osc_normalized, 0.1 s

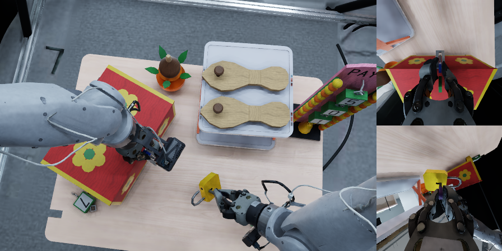R 257 -74 120, 29 71 -64, -68 63 38, 8. L 336 114 175, -12 -30 -95, -92 39 -1, 6. Camera 230 0 943, 24 3 -97, 12 -99 0

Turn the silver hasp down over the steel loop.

[0.000, 0.000, 0.000, 0.000, 0.000, 0.000, 1.00, -0.004, -0.009, -0.006, 0.110, -0.046, 0.000, 1.00]
